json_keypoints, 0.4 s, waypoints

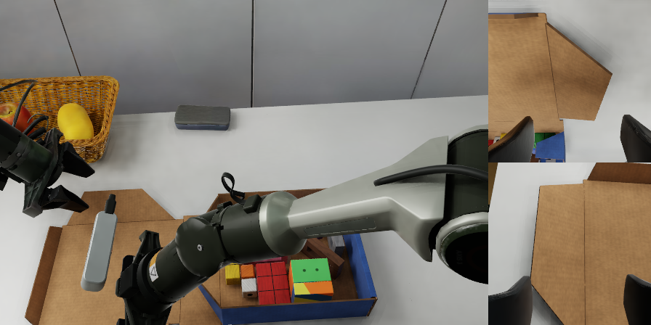R 163 191 84, 3 59 -81, 100 4 6, 56. L 385 290 69, 1 -56 -83, 100 2 -1, 65. Camera -85 41 652, 66 -3 -75, -5 -100 0
{"right": {"points": [160.0, 119.8, 180.4, 125.5, 189.2, 81.2, 201.1, 192.3, 86.1]}, "left": {"points": [383.9, 356.9, 168.9, 427.2, 290.6, 69.2, 341.9, 289.1, 69.6]}}

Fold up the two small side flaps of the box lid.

{"right": {"points": [139.3, 144.4, 164.3, 103.5, 220.8, 68.2, 191.4, 222.6, 77.6]}, "left": {"points": [384.0, 357.0, 169.2, 427.7, 290.8, 69.4, 341.6, 289.3, 69.9]}}
